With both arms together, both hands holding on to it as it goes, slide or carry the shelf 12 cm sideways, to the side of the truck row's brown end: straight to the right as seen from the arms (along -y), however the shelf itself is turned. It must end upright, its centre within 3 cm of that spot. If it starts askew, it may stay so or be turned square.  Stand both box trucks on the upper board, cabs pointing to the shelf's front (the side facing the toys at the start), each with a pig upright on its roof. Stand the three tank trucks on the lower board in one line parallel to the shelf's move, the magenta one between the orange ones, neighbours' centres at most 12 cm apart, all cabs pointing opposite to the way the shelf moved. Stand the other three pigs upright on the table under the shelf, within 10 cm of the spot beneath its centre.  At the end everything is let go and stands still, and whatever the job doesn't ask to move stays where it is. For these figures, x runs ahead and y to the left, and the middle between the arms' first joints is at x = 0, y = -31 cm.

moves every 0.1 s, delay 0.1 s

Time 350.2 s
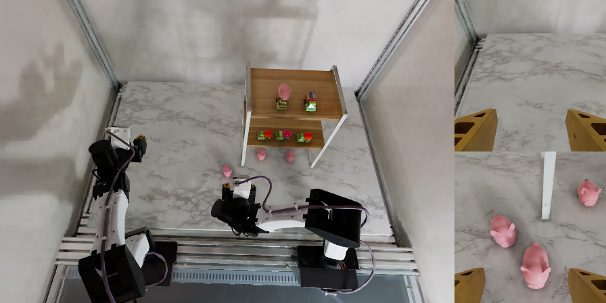C562 R511728340497549587600504501062 L422692369505536593600500495049

R508501495502501495500
R508501495502501495500
R508501496502501495500
R509501497501502495500
R509501499501502496500
R508500499501502496500
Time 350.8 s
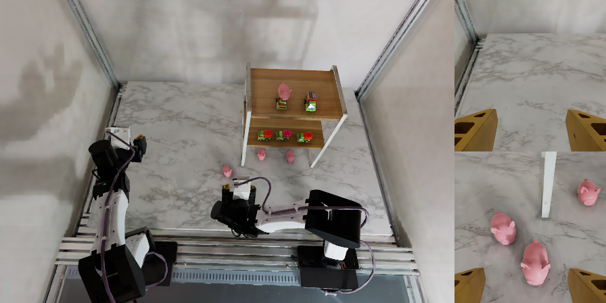C562 R511728339497549587600502502062 L422692369505536593600500495049

R507500499501501497500
R506499500501501497500
R505499500501501497500
R505499500501501497500
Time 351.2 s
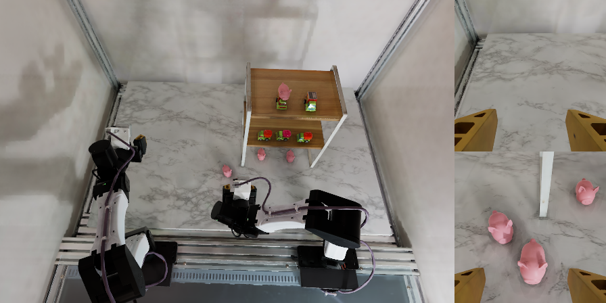C562 R512729339498549587600502502062 L422692369505536593600500495049

R505499500501501497500
R505499500501501497500
R505499500501501498500
R504499500
R503499500
R503499500
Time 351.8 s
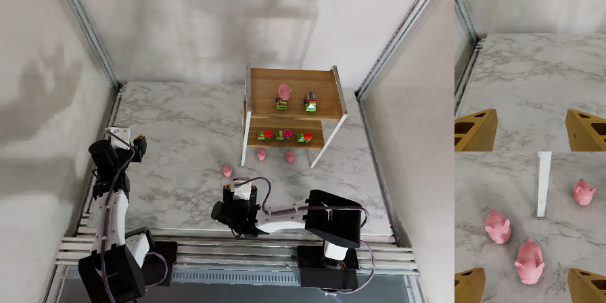C562 R513729339499549587600500501062 L422692369505536593600500495049

R503499500
R503499499
R502499499
R502499499
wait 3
R502507507
R503515514499499500500
R503523523
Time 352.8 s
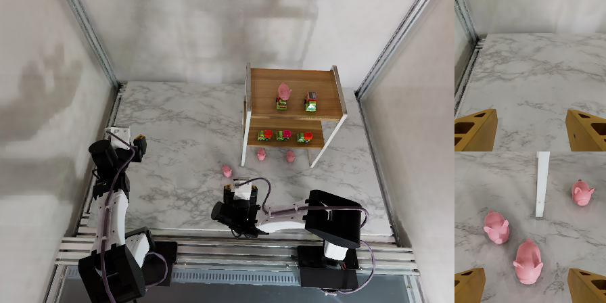C562 R513729339499548588600500501062 L422692369505536593600500495049

R503529528
R501530524
R497528517499498502500
R496524510499497502500
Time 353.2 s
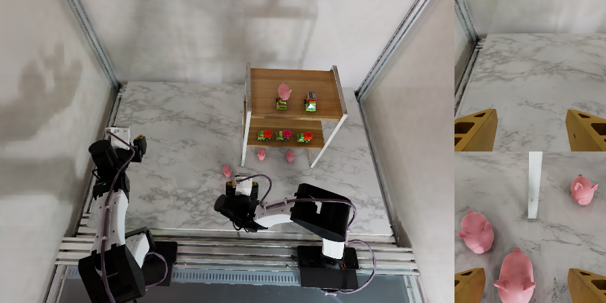C562 R515737346503548588600497499062 L422692369505536593600500495049

R497521507498498502500
R499516506498498502500
R501514505498498502500
R496507503499498502500
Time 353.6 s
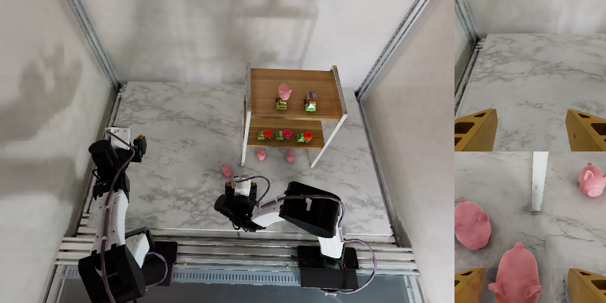C562 R515741347502548588600497499062 L422692369505536593600500495049

R492502502500499503500
R492500502
R492500503
R494500504
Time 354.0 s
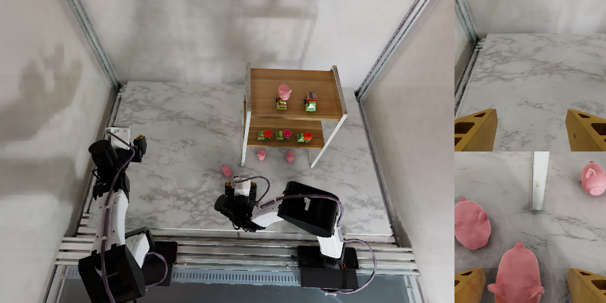C562 R514742347502547588600497500062 L422692369505536593600500495049

R495501504
R496501504
R496501504
R496502503
R495501503
R496501504
R496501504
R496501504
R495501503
R495501503
R495501503
R496501503
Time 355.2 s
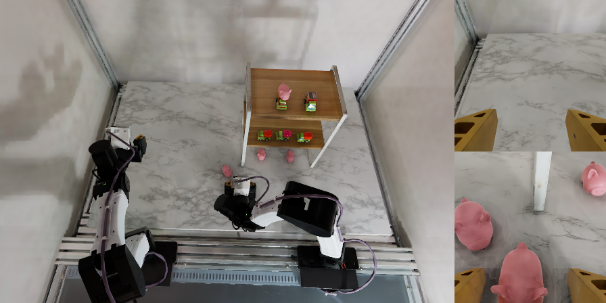C562 R514742347502547588600498500062 L422692369505536593600500495049

R496501503
R495501502499499502460
R495500502499499502460
R495500502499499502476
R495500502
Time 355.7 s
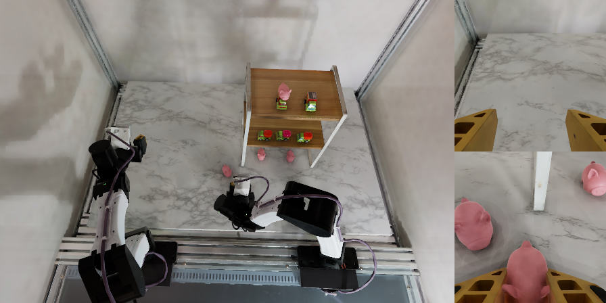C562 R514742347502547588600498500023 L422692369505536593600500495049

R495501502
R495501502
R496501501
R497485501499499500500
